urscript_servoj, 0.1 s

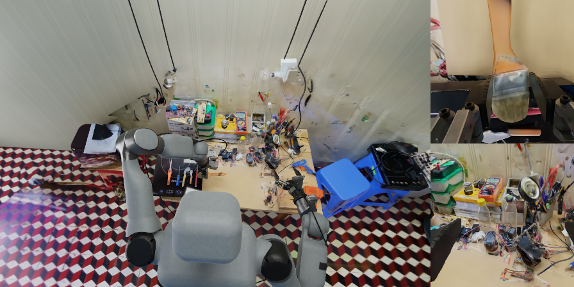R joints -100 63 73 132 41 -31 -26, 421 -334 325, 93 26 -27, 26 -97 -4, 100. L joints 128 77 -64 -93 -85 31 24, 456 65 111, 0 -6 -100, -99 -10 0, 37. Camera -89 -25 1337, 53 4 -85, 7 -100 0
servoj([-1.7411, 1.1008, 1.2670, 2.3035, 0.7216, -0.5477, -0.4599]) # right
rq_move(0) # right
servoj([2.2331, 1.3366, -1.1242, -1.6240, -1.4803, 0.5460, 0.4220]) # left
rq_move(161) # left

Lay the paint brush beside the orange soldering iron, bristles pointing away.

servoj([2.1660, 1.3195, -0.9989, -1.6099, -1.1452, 0.2886, 0.6322]) # left
rq_move(170) # left
